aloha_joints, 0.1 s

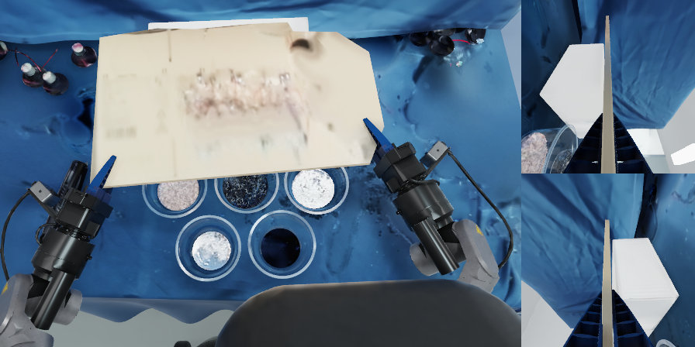R joints -1 -22 3 -76 30 -33 46, 468 -208 152, 91 41 -1, -1 0 -100, 8. L joints 8 29 0 -74 -23 -45 -46, 410 299 151, 92 -39 -1, 1 0 100, 9. Camera 144 21 899, 30 -1 -96, -4 -100 0
[0.139, 0.498, -0.002, -1.290, -0.393, -0.788, -0.795, 0.09, -0.014, -0.386, 0.061, -1.328, 0.525, -0.579, 0.806, 0.08]

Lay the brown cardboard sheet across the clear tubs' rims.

[0.184, 0.485, 0.004, -1.327, -0.391, -0.797, -0.781, 0.00, 0.033, -0.389, 0.053, -1.366, 0.521, -0.592, 0.802, 0.00]
